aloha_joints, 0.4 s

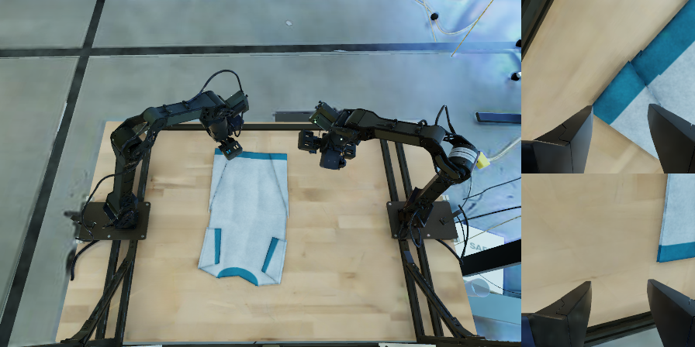R joints -33 95 67 -43 0 -120, 210 -162 110, 18 25 -95, 6 96 27, 38. L joints 41 118 89 -59 -2 7, 263 159 63, 5 -1 -100, -82 -57 -3, 37. Camera -298 38 1049, 41 -1 -91, -1 -100 1
[0.723, 2.057, 1.559, -1.026, -0.032, 0.115, 0.47, -0.583, 1.659, 1.169, -0.753, 0.005, -2.095, 0.48]

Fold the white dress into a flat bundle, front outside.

[0.799, 1.979, 1.424, -0.892, 0.113, 0.507, 0.47, -0.583, 1.659, 1.169, -0.753, 0.005, -2.095, 0.48]
